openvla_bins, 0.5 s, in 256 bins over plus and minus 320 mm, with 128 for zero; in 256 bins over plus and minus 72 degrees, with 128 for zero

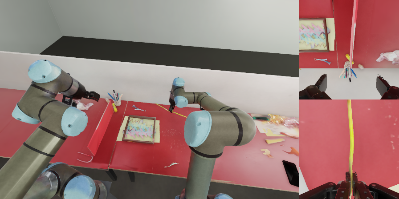R 178 94 1093, -4 67 74, -44 65 -62, 6. L -318 -5 706, 3 26 96, -99 -12 6, 88. Camera 943, 3 -67 -74

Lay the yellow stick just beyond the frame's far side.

107 136 120 126 173 178 0 128 128 128 128 128 128 255
